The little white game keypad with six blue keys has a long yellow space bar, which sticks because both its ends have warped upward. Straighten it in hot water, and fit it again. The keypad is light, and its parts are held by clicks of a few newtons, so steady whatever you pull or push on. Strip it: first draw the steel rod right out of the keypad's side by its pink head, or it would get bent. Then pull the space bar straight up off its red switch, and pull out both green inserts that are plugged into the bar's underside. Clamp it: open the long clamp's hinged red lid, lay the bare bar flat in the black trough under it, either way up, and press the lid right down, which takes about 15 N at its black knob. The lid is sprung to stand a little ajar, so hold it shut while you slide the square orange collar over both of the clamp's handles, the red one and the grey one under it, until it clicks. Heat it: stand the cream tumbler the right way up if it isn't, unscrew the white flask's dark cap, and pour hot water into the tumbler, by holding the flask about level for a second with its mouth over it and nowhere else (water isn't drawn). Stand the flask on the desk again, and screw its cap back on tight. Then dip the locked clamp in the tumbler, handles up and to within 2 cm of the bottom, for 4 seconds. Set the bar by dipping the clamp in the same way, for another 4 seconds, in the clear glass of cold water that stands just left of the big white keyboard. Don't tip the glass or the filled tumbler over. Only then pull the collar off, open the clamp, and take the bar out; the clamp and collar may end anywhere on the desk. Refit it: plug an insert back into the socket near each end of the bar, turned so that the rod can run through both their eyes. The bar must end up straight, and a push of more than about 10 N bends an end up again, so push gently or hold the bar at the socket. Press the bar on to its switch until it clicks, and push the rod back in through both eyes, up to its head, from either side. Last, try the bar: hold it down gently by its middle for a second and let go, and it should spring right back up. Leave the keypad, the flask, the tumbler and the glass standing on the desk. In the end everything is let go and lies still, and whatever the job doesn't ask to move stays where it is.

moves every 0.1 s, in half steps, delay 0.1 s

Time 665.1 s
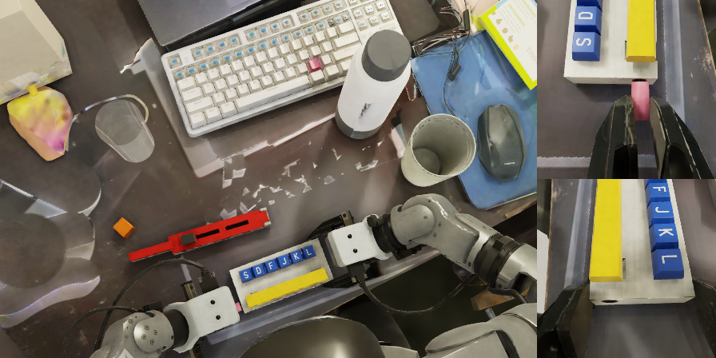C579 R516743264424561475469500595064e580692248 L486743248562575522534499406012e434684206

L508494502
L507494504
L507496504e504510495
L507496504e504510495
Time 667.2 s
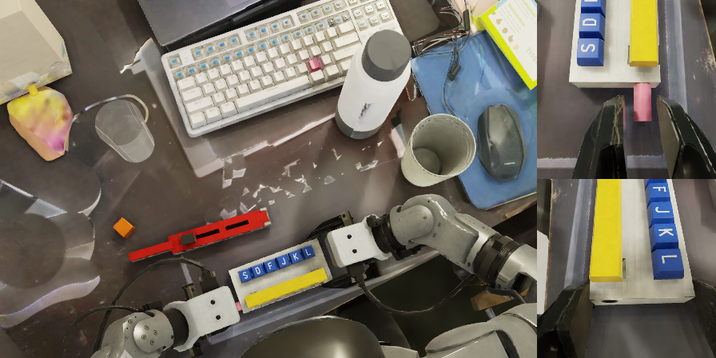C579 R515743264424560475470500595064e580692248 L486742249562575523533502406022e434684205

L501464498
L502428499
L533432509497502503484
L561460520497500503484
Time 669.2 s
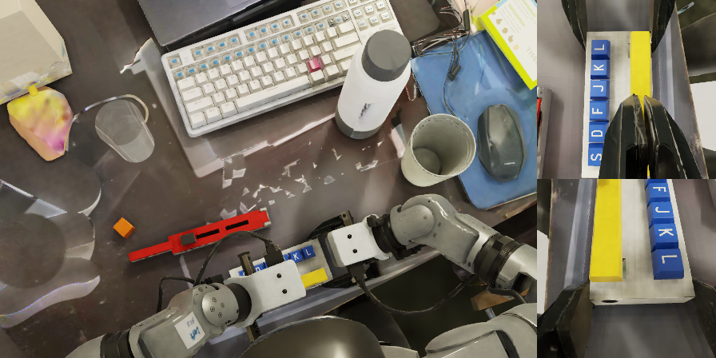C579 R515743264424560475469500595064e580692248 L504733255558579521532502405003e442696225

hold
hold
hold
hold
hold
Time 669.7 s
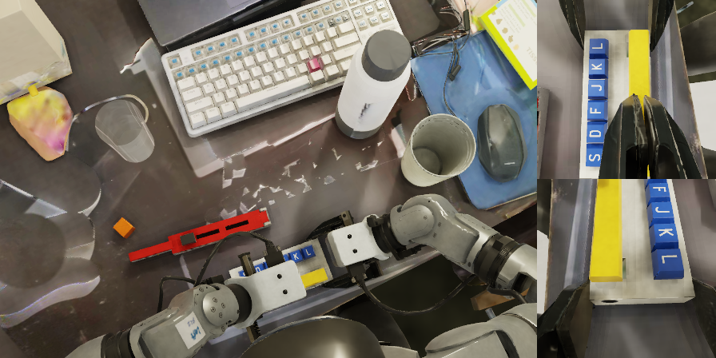C579 R515743264424560475469500595064e580692248 L504734255558579520532501405003e442696225

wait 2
L500504500
L498508499
L496512501
L494514500
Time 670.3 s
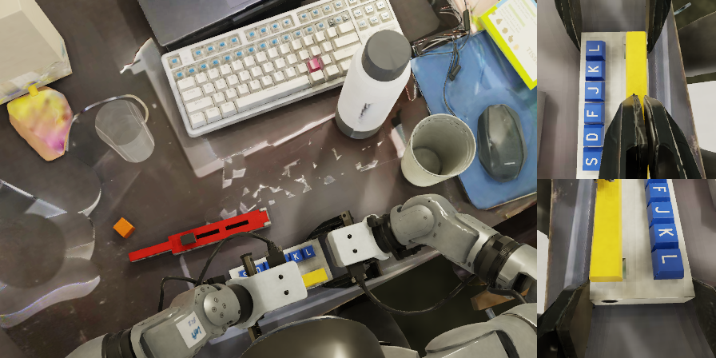C579 R515743264424560475469500595064e580692248 L505734255558579520531501405003e442696225

L494516500
L494514498
L494510500
L494506500
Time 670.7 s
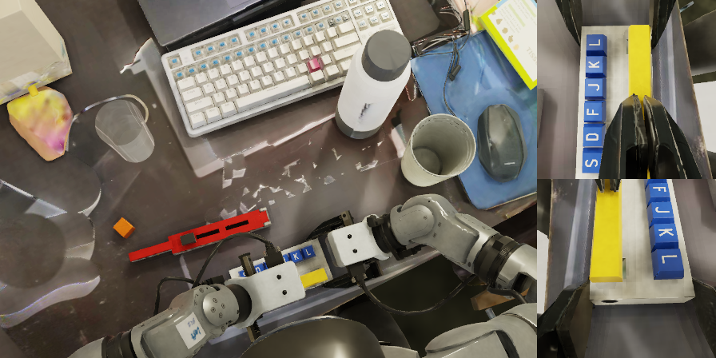C579 R515743264424560475469500595064e580692248 L504736255558578521532501405003e442696224

L494504498
L494504498
L494504498
L494504498
L494504498
L494504498
L494504498
L494504500
L496502501
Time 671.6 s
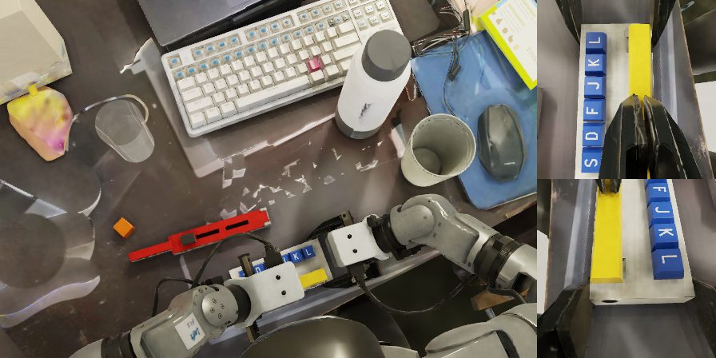C579 R516743264424560475469500595064e580692248 L504737255558579521532502405003e441696224

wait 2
L498504499
L496504499
L496504499
hold
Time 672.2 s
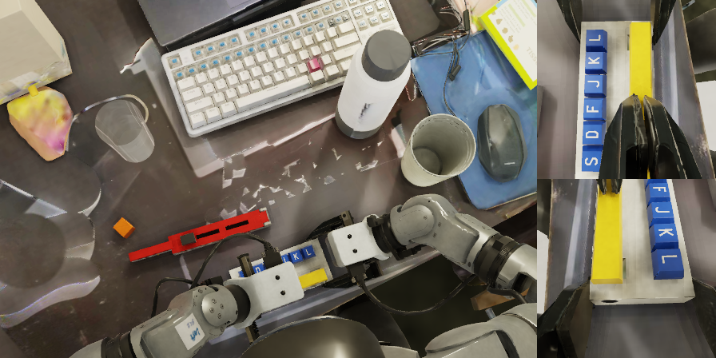C579 R516743264424560475469500595064e580692248 L504737255558579521532502405003e441696224

hold
hold
L498504499
L498504499
L498504499
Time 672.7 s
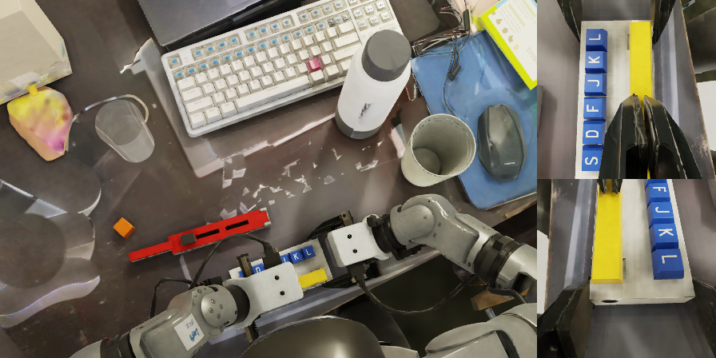C579 R516743264424561475469500595064e580692248 L504737255558579521532502405003e441696224

L498504499
L498504499
L498504499
L496504499
L497504497
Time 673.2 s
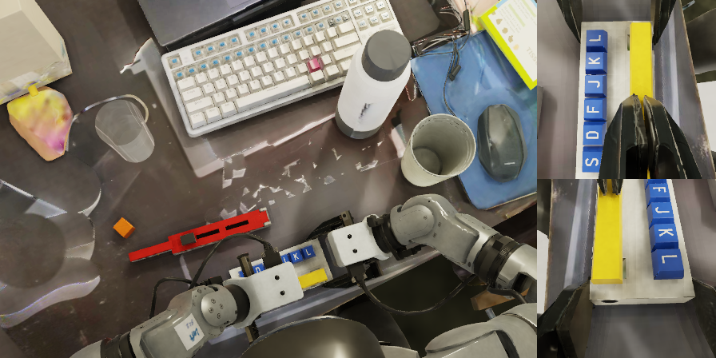C579 R516743264424561475469500595064e580692248 L504737255558578521532502405003e441696224

L497504497
L498504499
L497504497
L497504497
L499504498
L497504497
L497504497
L497504497
L499504498
L499504498
L497504497
L499504498
L499502498
L499502498
L497504497
L499504498
L499504498
L499504498
L497504497
L499504498
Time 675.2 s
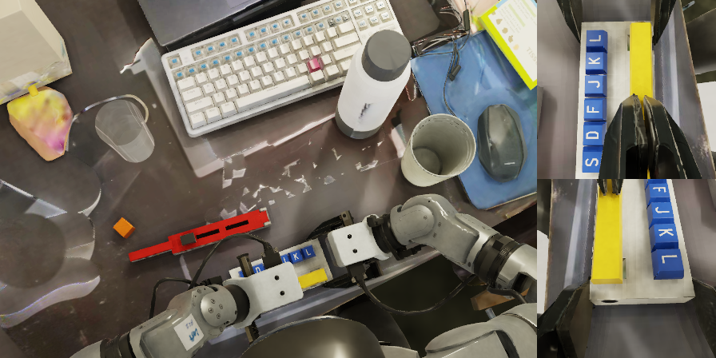C579 R516743264424561475469500595064e580692248 L504737255559578521532502405003e441696223

L499504498
L499502498
L497504497
L499504498
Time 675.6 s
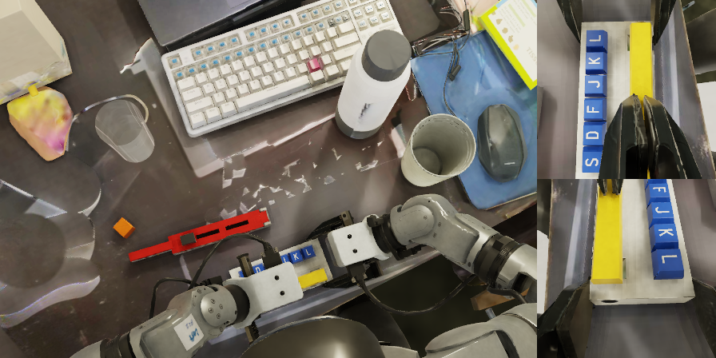C579 R516743264424561475469500595064e580692248 L504737255559578521532502405003e441696223

L499502498
L497504497
L499504498
L499502498
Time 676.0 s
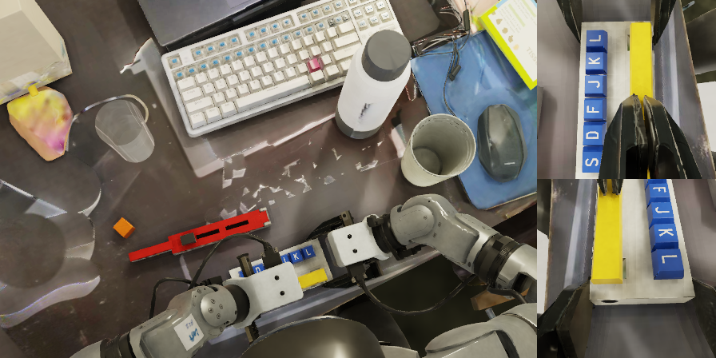C579 R516743264424561475469500595064e580692248 L504737255559578521532502405003e441696223

L499502498
L495474496498498501540
L491446495498498501540
L469438493502490494533
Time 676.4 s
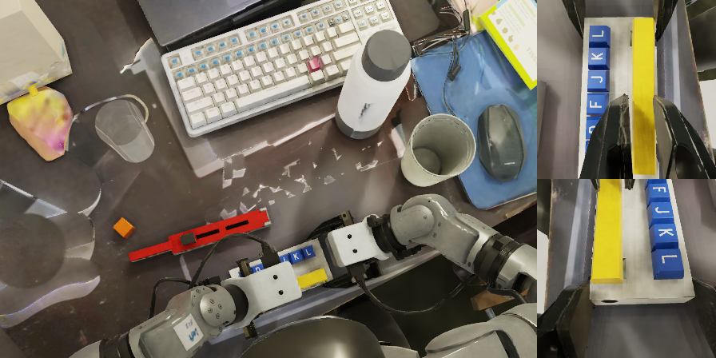C579 R516743264424561475469500595064e580692248 L503736255557579521533501405027e440694222

L446446493509484490514
L429456492510478486505
L463456504515488485500
R500500500500502500516 L464454510517486484500
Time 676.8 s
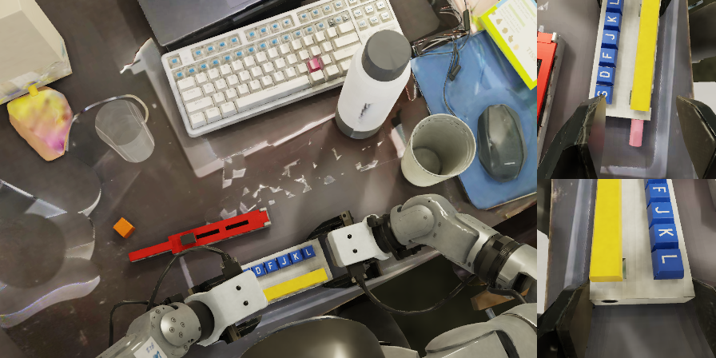C579 R516743264424561475469500595064e580692248 L491730252555579527543501410050e435685211

R500500500500500500516 L454456508518484482500
R500500500500500500512 L430458503515478484500
L458452521521486485500e503366505
R505472504502504501500 L459444534527486485500e519358570
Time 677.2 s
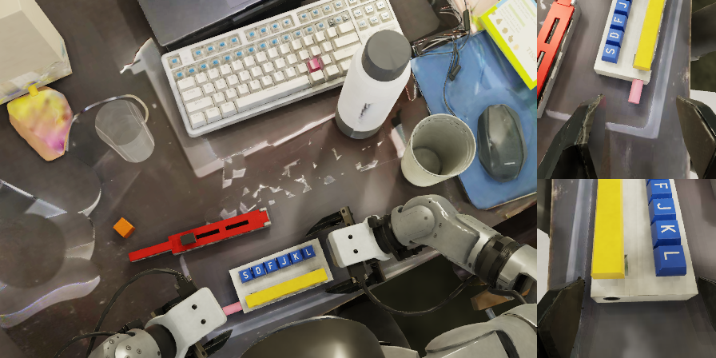C579 R516744264425561475470501595079e581692248 L481727247557576533553498415050e433666202

R514446508501508502500 L449444531526480482500
R518424511499510504500 L428458504516470480500
R504436509498508506500 L445470503512472481500
R504448509500514506500 L439476495508474486500
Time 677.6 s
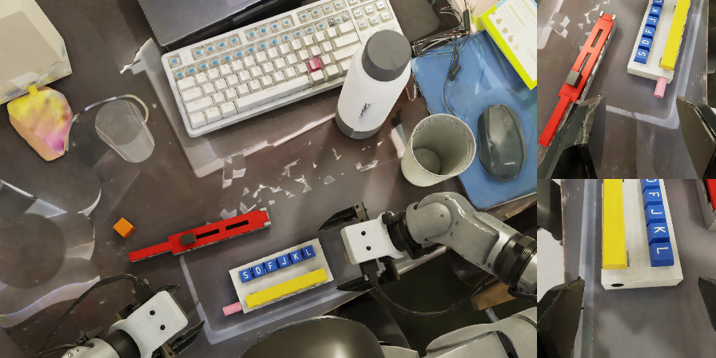C579 R520736265425563478473501596079e585686247 L472719250558566547560504420050e436647210

R507456510500522508500 L431476493508474488500e503494484
R513458514500526508500 L421472492508474488500e502498480
R506462516502522509500 L434482489505478489500
R507460519502524509500 L459494490500484494500
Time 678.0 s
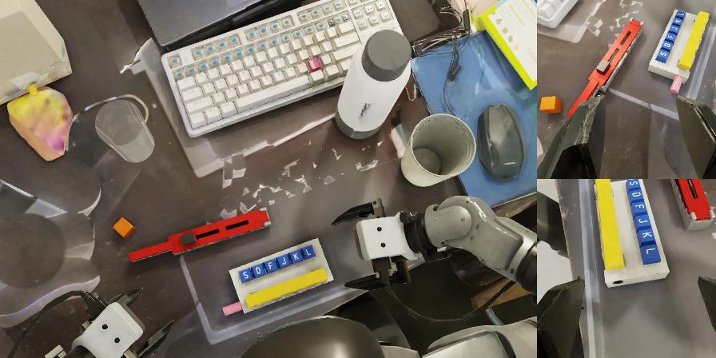C579 R523730266422561487485501599079e589679244 L462715249557559558570503429050e437646209

R511458518502528509500 L480498496501492498500
R511456518502528509500 L489498501
R502466515504518507500 L491500502
R499468516504514507500 L491500502
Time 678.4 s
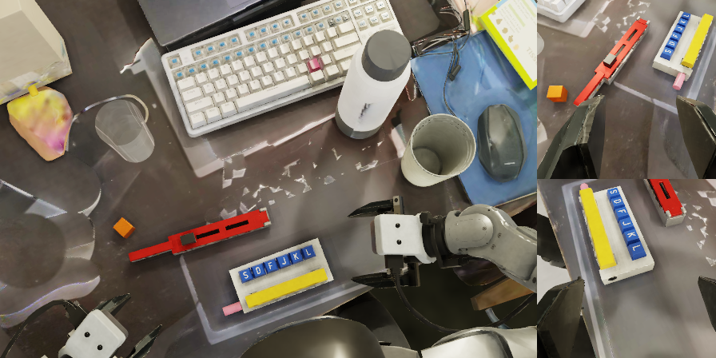C579 R526725268420560499500501600079e591673241 L460714248556557560572501431050e437647208

R502474513502514507500 L491500502
R505476510501514504500e504484485 L491500502
R503476511502514507500 L491500502
R502476513503514505500 L491500502e501500488
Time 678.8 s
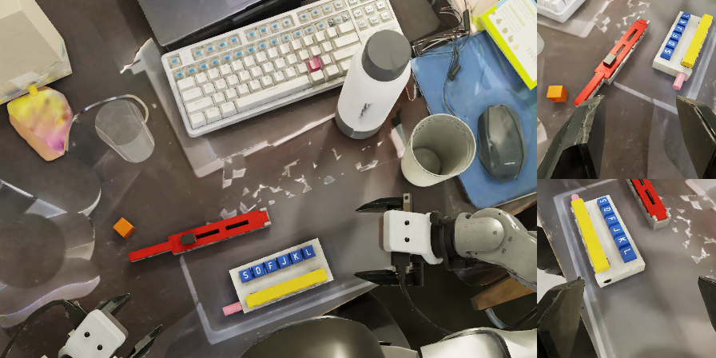C579 R528722269420559505507501600079e592669240 L459714248556557560572501431050e437647208

R504478514501514504500 L491500502e500500485
R503478511501512504500 L495506496
R502482509503508505500 L498510491494498498500
R498488508503504505500 L499504496
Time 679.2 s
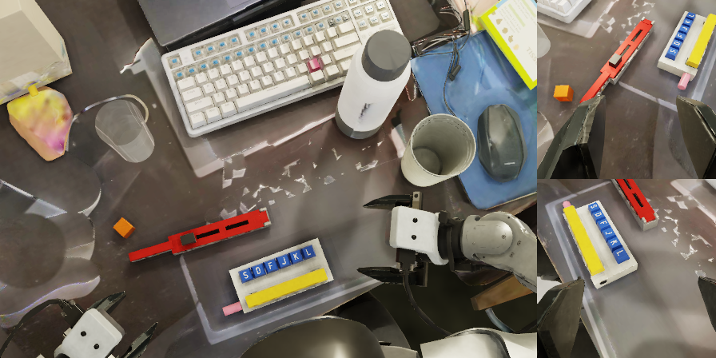C579 R529720270420559511514501599079e593666238 L458714249555557561573502432050e437647206

R496492505
R497496503
R499496504
R499496502
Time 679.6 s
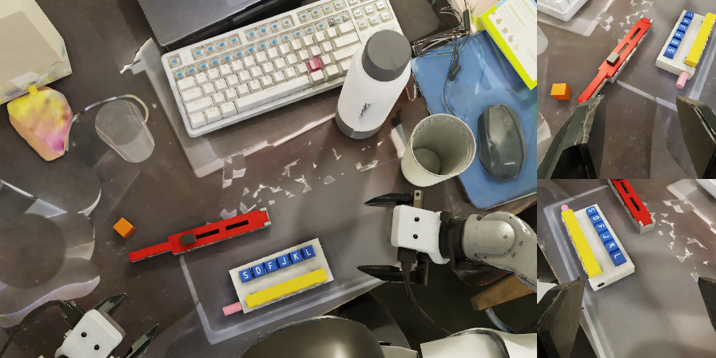C579 R529719271419558512515500599079e593666238 L458714248555558560573501432050e437647206

R499498502
R499498504
R499496504
hold
hold
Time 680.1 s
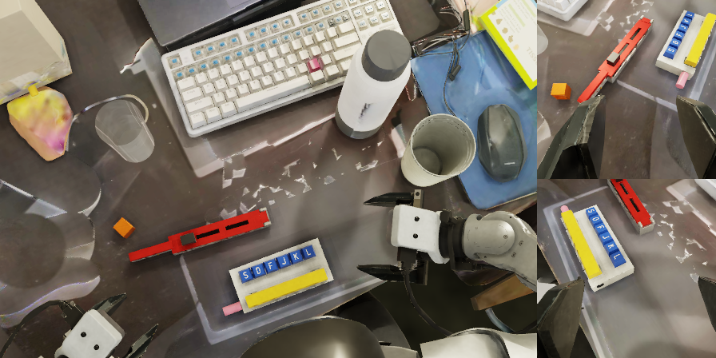C579 R529719271419558512515500599079e593666238 L458714248555558560573501432050e437647206

hold
hold
hold
hold
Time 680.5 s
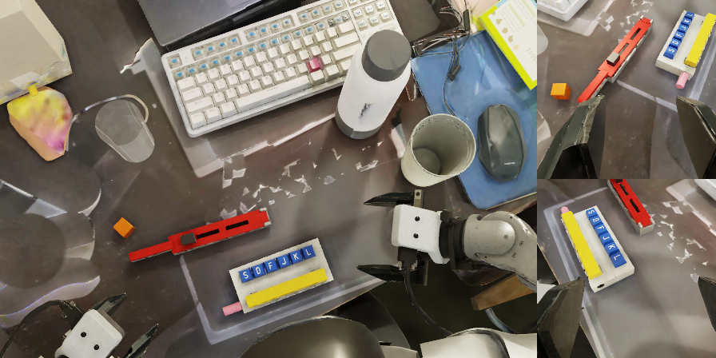C579 R529718271419557512515500599079e593666238 L458714248555558560573501432050e437647206

hold
hold
hold
hold
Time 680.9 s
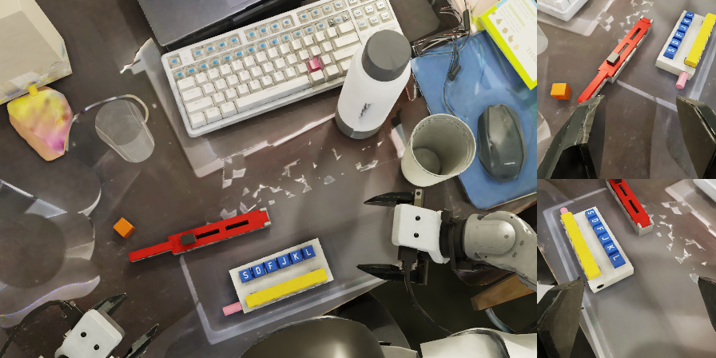C579 R529718271419557513516500599079e593666237 L458714248555558560573501432050e437647206

hold
hold
hold
hold
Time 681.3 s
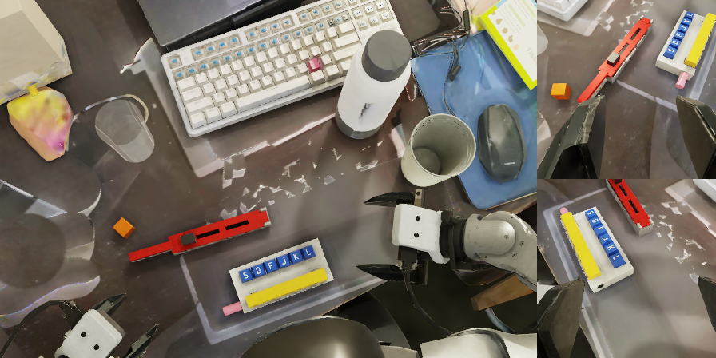C579 R529718271419557513516500599079e593666237 L458714248555558560573501432050e437647206

hold
hold
hold
hold
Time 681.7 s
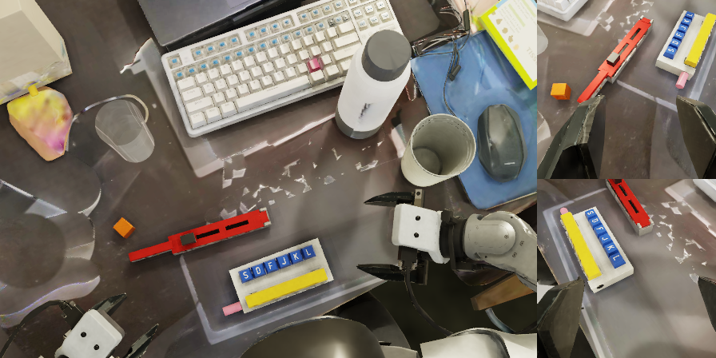C579 R529718271419557513516500599079e593666237 L458714248555558560573501432050e437647206

done
